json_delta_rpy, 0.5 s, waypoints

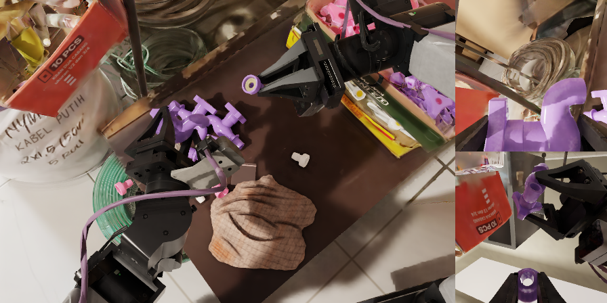R 361 -117 245, -4 100 -9, -100 -3 2, 12. L 347 10 205, 92 -32 -23, -37 -49 -79, 57. Camera 132 4 753, 28 -9 -95, -26 -97 2

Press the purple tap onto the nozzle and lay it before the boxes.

{"right": {"position": {"x": 1.5, "y": 2.7, "z": -3.1}, "rotation": {"roll": 0.0, "pitch": 0.0, "yaw": 0.6}, "grip": 0.00}, "left": {"position": {"x": 0.0, "y": -15.3, "z": 52.7}, "rotation": {"roll": -5.4, "pitch": -16.0, "yaw": 10.0}, "grip": 0.18}}
